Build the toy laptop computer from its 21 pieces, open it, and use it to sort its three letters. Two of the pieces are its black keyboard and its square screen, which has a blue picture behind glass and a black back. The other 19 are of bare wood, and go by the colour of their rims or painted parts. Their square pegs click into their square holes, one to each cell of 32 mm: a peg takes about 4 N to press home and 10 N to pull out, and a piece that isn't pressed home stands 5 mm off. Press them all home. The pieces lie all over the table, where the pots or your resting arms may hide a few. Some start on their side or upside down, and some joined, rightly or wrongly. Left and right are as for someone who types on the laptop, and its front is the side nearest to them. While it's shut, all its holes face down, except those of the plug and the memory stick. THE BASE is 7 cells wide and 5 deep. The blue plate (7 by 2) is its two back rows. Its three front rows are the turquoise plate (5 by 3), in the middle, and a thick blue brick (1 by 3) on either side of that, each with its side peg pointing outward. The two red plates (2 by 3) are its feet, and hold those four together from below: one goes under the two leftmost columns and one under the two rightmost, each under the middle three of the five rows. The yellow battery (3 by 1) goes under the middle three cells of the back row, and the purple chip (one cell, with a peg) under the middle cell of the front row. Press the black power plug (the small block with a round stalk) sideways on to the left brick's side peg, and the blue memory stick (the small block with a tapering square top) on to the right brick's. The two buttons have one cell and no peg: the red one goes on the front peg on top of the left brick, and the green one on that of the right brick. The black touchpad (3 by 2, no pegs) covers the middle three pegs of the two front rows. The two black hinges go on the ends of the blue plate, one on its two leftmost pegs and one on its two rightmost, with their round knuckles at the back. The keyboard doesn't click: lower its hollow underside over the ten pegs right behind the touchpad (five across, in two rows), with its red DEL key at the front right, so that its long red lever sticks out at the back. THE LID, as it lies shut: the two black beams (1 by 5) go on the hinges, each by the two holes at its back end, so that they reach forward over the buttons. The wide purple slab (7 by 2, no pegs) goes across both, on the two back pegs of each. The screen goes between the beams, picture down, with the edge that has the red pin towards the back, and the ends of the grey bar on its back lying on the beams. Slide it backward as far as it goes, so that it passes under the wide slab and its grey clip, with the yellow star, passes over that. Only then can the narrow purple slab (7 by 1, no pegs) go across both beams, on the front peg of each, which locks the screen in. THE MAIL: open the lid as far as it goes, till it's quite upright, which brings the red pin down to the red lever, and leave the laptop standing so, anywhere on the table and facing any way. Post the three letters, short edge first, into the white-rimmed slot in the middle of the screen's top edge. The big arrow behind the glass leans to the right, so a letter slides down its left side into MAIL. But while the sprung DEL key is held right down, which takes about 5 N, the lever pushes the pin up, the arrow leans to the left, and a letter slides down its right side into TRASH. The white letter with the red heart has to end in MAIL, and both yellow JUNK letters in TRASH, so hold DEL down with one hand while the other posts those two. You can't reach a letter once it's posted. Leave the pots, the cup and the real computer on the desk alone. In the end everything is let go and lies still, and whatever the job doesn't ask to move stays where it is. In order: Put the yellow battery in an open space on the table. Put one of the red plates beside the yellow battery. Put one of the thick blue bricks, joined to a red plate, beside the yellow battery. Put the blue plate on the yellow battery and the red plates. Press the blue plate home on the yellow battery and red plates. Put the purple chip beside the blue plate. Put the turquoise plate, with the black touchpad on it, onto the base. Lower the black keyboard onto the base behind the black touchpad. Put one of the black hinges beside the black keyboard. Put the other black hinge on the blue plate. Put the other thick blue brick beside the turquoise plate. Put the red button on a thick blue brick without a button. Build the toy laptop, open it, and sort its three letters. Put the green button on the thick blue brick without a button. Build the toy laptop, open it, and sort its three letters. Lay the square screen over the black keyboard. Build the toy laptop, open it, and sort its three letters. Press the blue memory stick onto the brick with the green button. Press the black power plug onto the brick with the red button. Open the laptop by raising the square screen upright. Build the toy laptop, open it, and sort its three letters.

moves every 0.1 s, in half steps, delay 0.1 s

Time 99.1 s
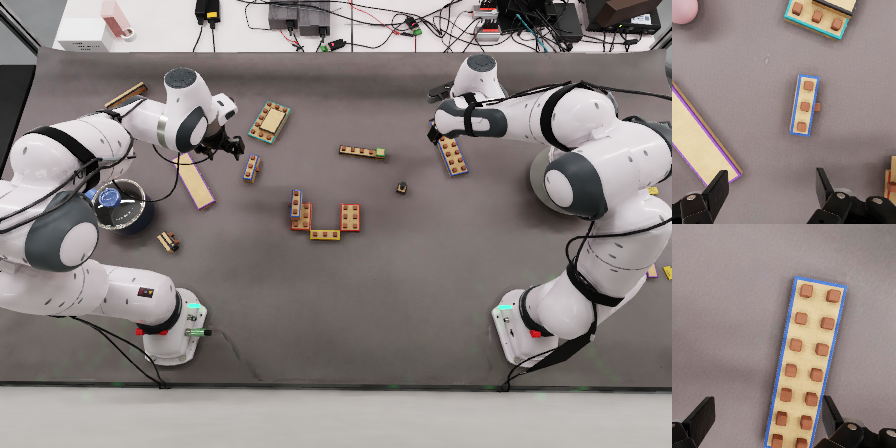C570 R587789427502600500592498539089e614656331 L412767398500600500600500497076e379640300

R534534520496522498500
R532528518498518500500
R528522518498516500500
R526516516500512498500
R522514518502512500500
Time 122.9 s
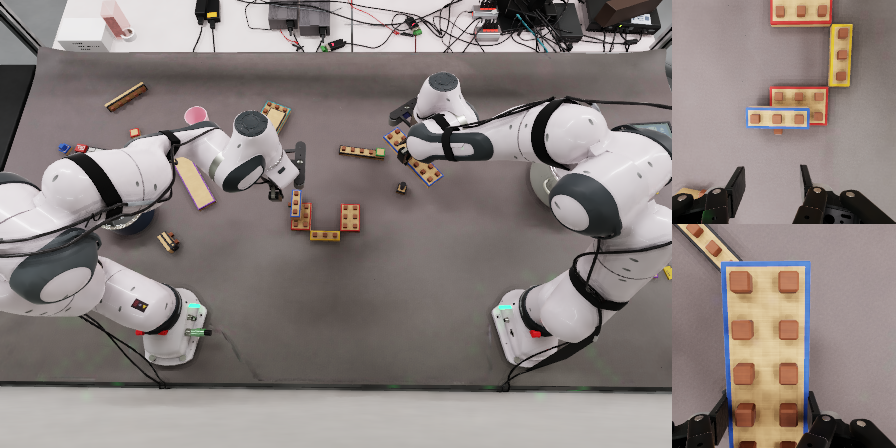C570 R553782404497600499577503563064e611652322 L452767375502600504500504400050e382640294

R436484436504470494490 L414474548494500504500
R434484438506470494490 L414476548494500504500
R456486456506478496490 L440482534
R454486460506478496490 L440486534
R450488460506476496490 L436490534494500502500
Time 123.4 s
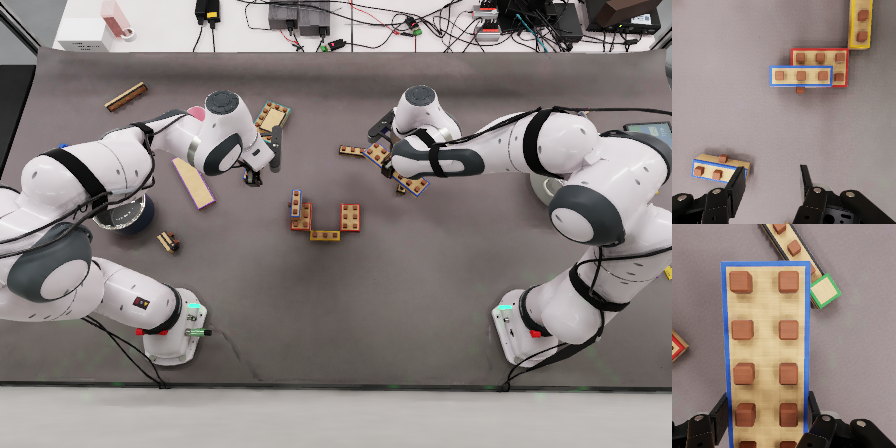C570 R540781394497600498567503575064e608652319 L438764383502600503500503400050e379640294

R438488454506472496490 L424492542492500504500
R450490464504478496490 L438492534494500504500
R446492462504478496490 L438498534494500504500
R442496462506476494490 L436506534492502504500
R430498458506474494490 L426512538492502504500
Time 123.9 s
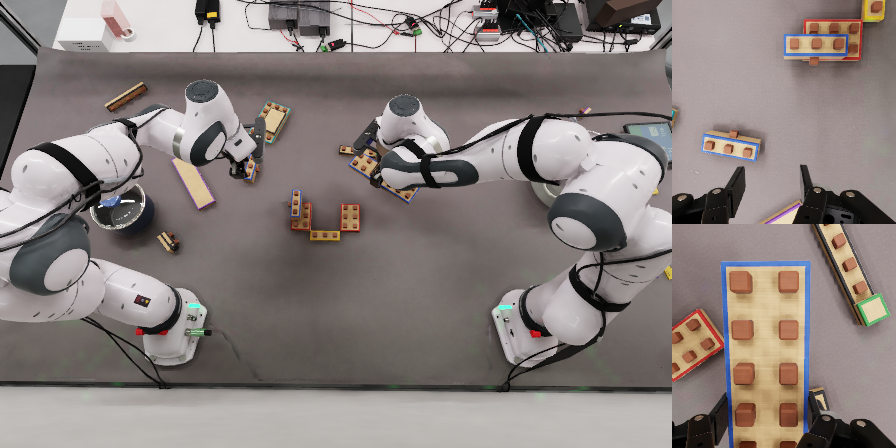C570 R529779386497600498556503583064e606652317 L426764389502600501500501400050e378640295

R444502468506478496490 L440512532492502504500
R438506466504478496490 L448516532494502506500
R436510466504476496490 L456520530494502506500
R428512460506474496490 L456522534496504506500
R440510470506478496490 L462520532496504506500
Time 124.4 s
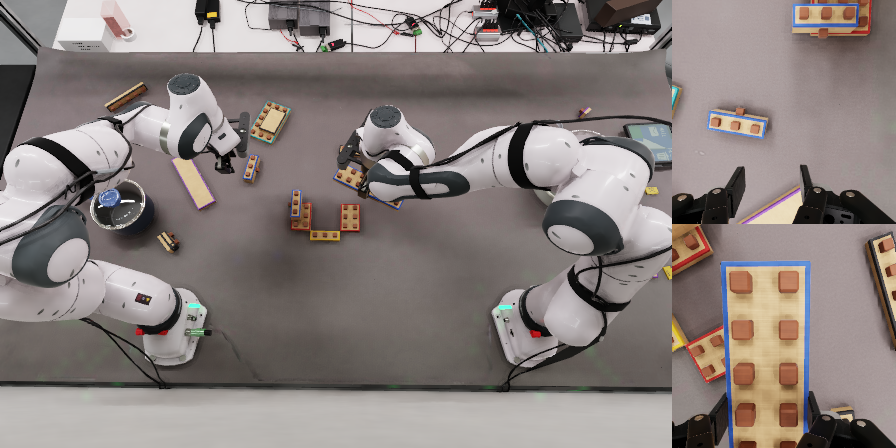C570 R518779377497600498544503590064e603653316 L416766393502600500499500400050e377640296

R436512468506478496490 L470516534498504506500
R434514466506476496490 L480512536500502506500
R426516460506474496490 L484508538502502506500
R440514468504480496490 L486508536502502506500
R438520464504478496490 L488508532502504506500
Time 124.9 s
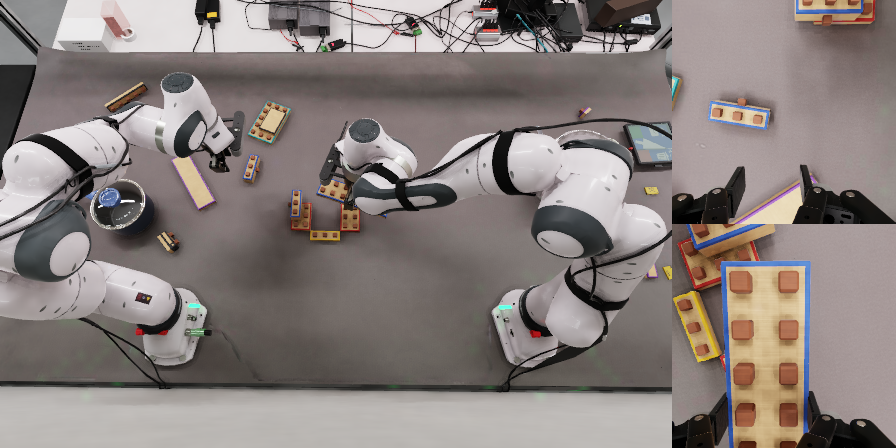C570 R506780368497600498531503595064e598656316 L413766395502600500499500400050e377640297

R436526462504476496490 L488508530500504506500
R430532456504474496490 L490508528500502506500
R444526466504480496490 L490510526500502506500
R448534464504480494490 L490510526500502506500
R454538464506478494490 L490510526500502506500
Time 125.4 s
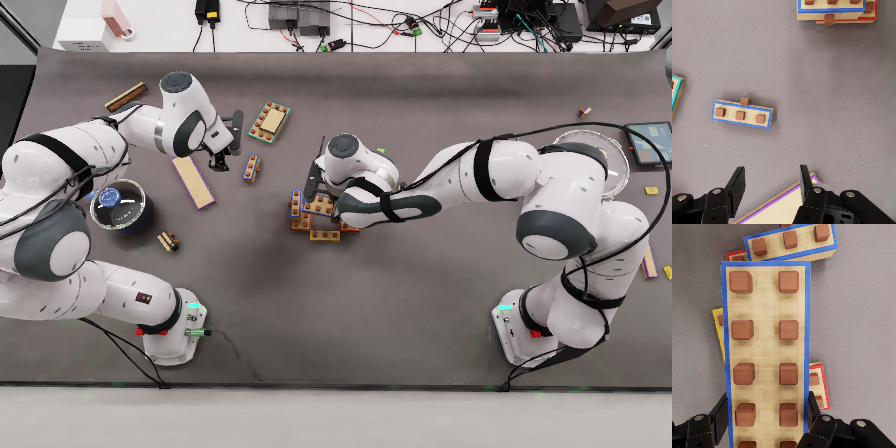C570 R496784360498600496519504598064e592660317 L413766395502600500498501400050e377640297

R458540464506478494490 L490510526500502506500
R462538466506480494490 L490510526498502506500
R468534472506484496490 L490510524498502506500
R474530480506486496490 L492508524
R480526486506488496490 L494506522
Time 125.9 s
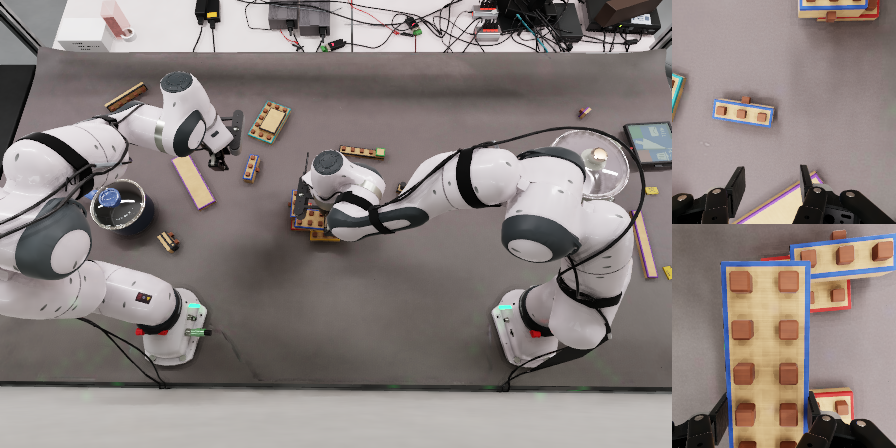C570 R491790353501600496509504599064e587664317 L412767396502600500498500400050e377640298

R482524490506490498490 L494504520
R484520490506490498490 L494504518
R484518492506492498490 L494504518
R482516496508492500490 L494504518
R478516498508492502490 L494504518
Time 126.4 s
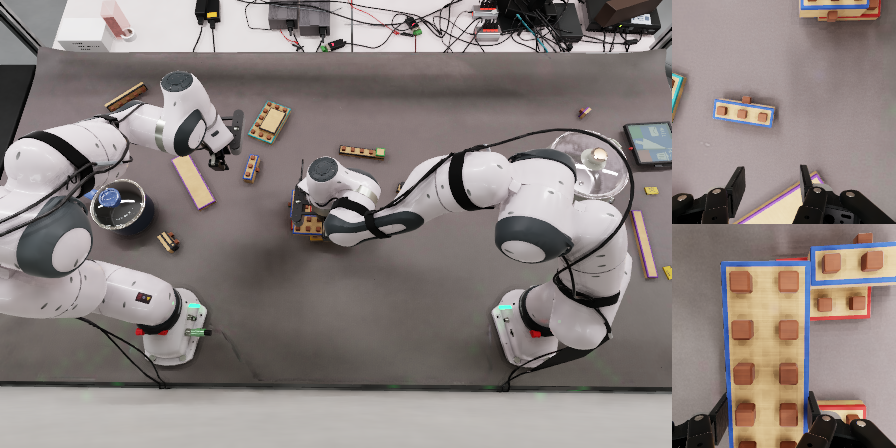C570 R489793351502600496505504600064e585666318 L413767396502600500498500400050e377640298

R480514500508494502490 L494504518
R480512502508494504490 L494504518
R480510504508496504490 L496504516
R480508504508496504490 L498504510
R482508504508496504490 L500502504
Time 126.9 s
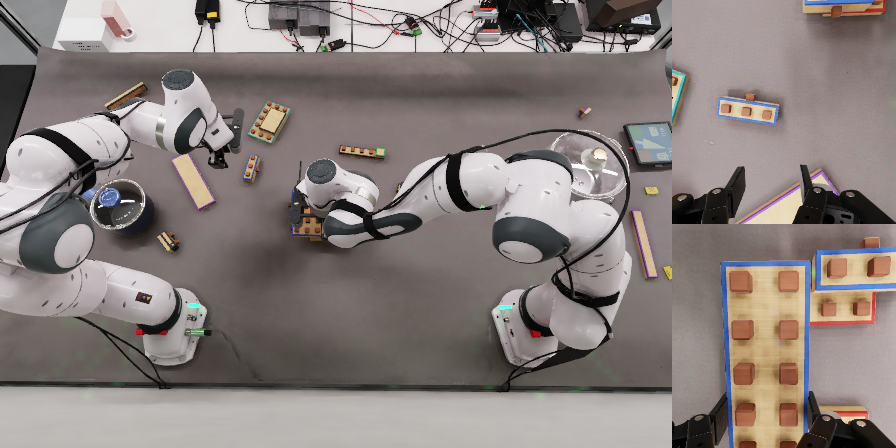C570 R489794351502600496504504600064e584667318 L412767399500600501497501400050e377640300

R482508504508496502490
R484508502508496502490 L498498496
R484508502508496502490 L498496494
R486508502508496502490 L498494492
R486508502508498502490 L498494492
R486508502508498502490 L498494492
R486508502508498502490 L498494492
R486508502508498502490 L498494492
R486508502508498502490 L498496492
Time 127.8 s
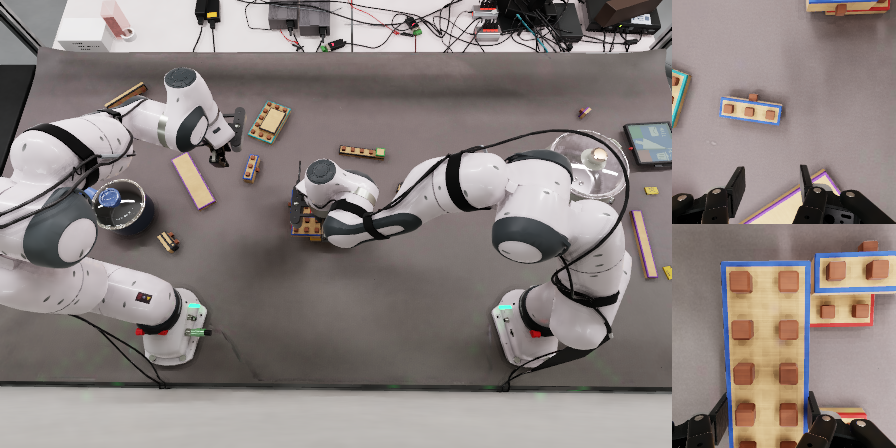C570 R488794351502600497503503600064e584667318 L412768399500600500497500400050e378641302

R486508500506500502490 L498494492
R490506498 L500494494
R494502500 L500494494
L500494494
L500494494
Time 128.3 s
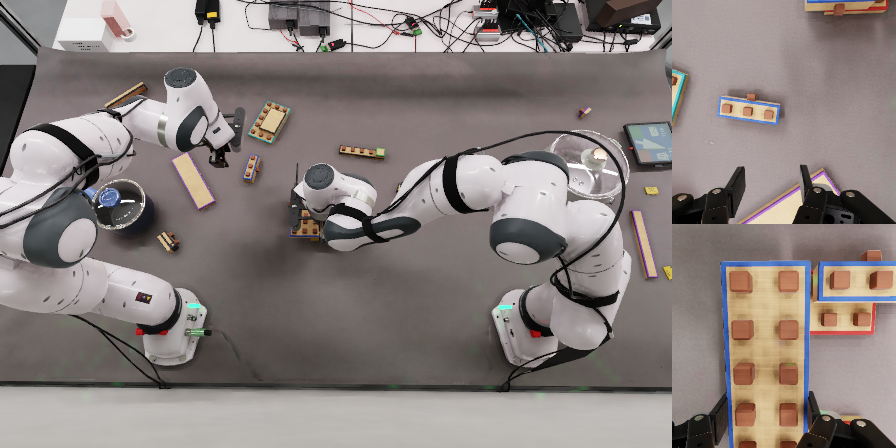C570 R487795351501600499502501600064e583668318 L412768399500600500497500400050e378641302

L500494494
L500494494
L500494496
L500494496
L500494496
L500496496
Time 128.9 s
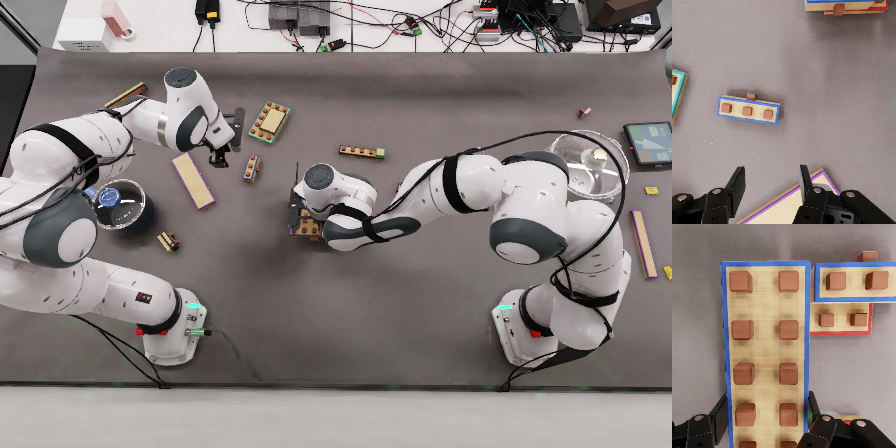C570 R486795351501600500503500600064e583668318 L412768399500600499497499400050e378641302

R498508500 L500496496
R496518500500498500490 L500496496
R494520500 L500496496
R494522500 L500496496
R494520502 L500496496
R494516504 L500496496
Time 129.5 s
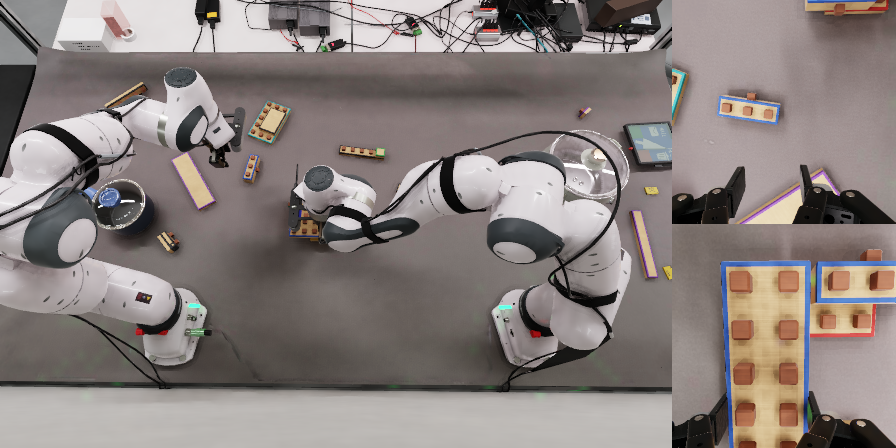C570 R486798352501600500503500600064e582669318 L412768399500600499497499400050e378641302

R496514506 L500498496
R498514508 L500500496
R500514510 L500502496
R502516510 L500502496
R500512512 L500502496
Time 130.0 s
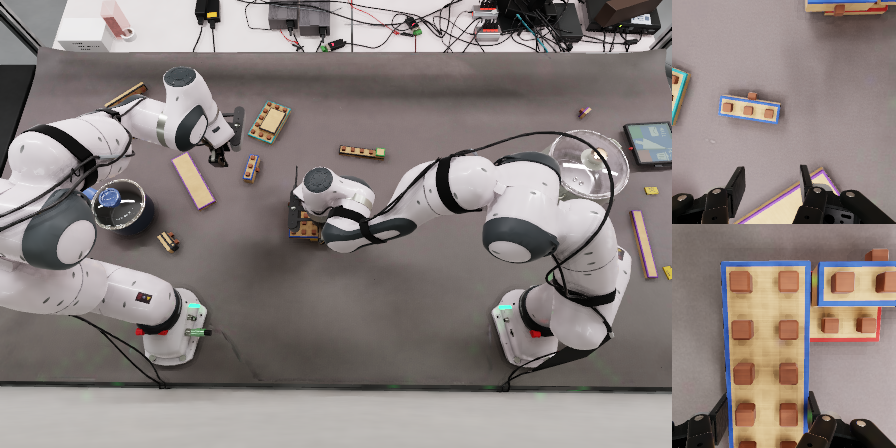C570 R486800352501600500502500600064e581670319 L412767399500600500497500400050e378640301

R500508512502500502490 L500502496
R500504512 L500502496
R500502510 L500502496
R504502508
R504502506
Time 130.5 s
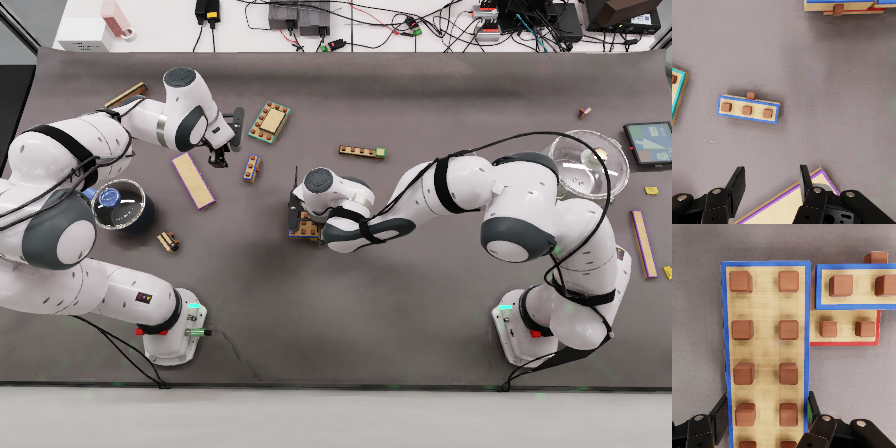C570 R485801352500600500502500600064e581671319 L412767398500600499497499400050e378640301

R504502506
R504502506
R504502506
R504502506
R504502504
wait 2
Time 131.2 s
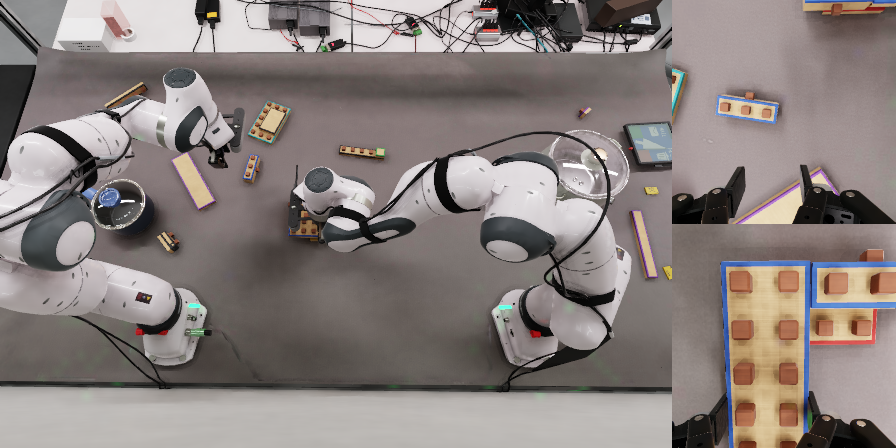C570 R485801353500600501503499600064e581671319 L412767398500600499497499400050e378640301

hold
R504506498
R506512496498500498490
R508512496
R506510496
R506510496
R506512496
R508512496
R508516496
R510520496
R508522496
R506526498
R504526498
R504526500
R504526500
R502526500
R502526500
R504526500
R504526500
R502526500
R504526500
R504526500
R504526500
R504526500
R504526498
R502526500
R502526500
R502528498
R502530498
R504530496
R506530494
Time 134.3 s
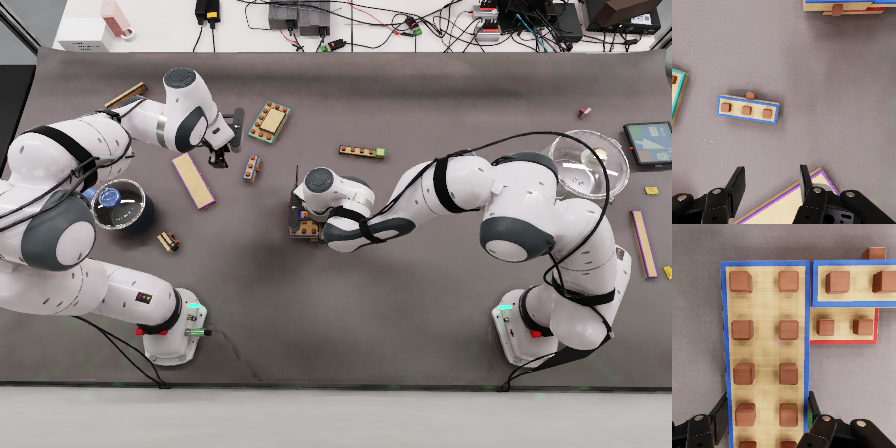C570 R485802353500600501503499600064e581671319 L412767398500600500497500400050e378640301

R506530494
R506530496
R506530498
R504528502500500500490
R502528502
R500528504
R500528504
R500530502
R502530500
R504530498
R504530498
R504530498
R504530498
R504530498
R504530498
R504530498
R504530498
R504530498
R504530498
R504530498
R504530498
R504530498
R504530498
R504530498
R504530498
R502520500
R500512500
R500502500500498502490
R498494498
R500486496
R500480494
R502478494
R504476492500498498490
R506476490
R506476490
R506476490
R506476490
R506476490
R506478490
R508482490
R510490492
